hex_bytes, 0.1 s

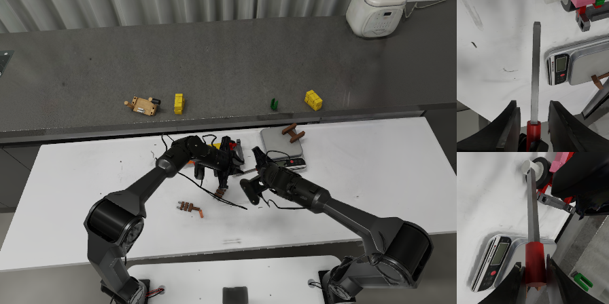R 96 758 419, -10 78 62, -54 -57 62, 16. L 23 771 426, 63 77 14, 5 -22 97, 22. Camera 933, -1 85 53, 100 2 0

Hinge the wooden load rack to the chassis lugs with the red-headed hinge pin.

800800800800800800FFF83681D7D17BB836870A34
